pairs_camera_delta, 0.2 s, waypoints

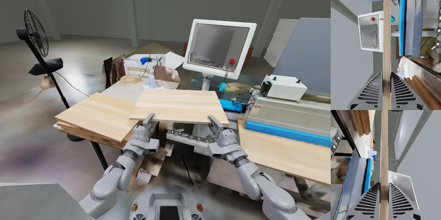R 233 49 702, -25 -63 74, -2 -76 -65, 21. L -70 37 724, 30 -62 73, 1 76 65, 20. Base. Camera 665, 1 -81 -59

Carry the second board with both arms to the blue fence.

R: position x=+0 y=+0 z=+0 rotation rx=+0.1 ry=+0.0 rz=-0.1 grip=-21 | L: position x=+0 y=+0 z=+0 rotation rx=+0.0 ry=-0.1 rz=-0.1 grip=-20 | base forward=+2 left=-6 turn_left=-2.3
